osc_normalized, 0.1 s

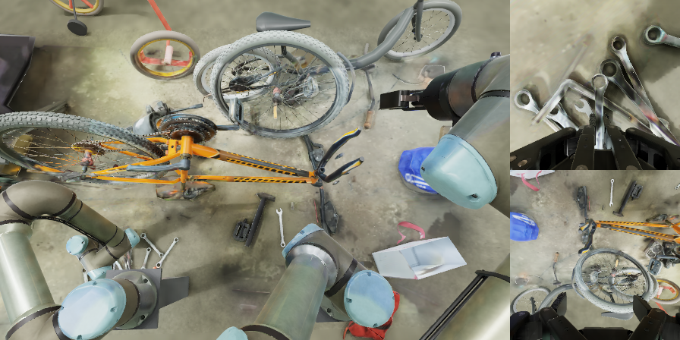R 376 -364 985, 46 2 -89, 0 100 3, 87. L 176 634 32, -1 0 -100, -50 -87 0, 11. Camera 73 -46 1471, 33 -2 -94, -3 -100 1

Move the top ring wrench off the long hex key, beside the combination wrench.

[0.000, 0.000, 0.000, 0.000, 0.000, 0.000, -1.00, 0.003, -0.001, 0.026, 0.000, 0.000, 0.000, 0.99]
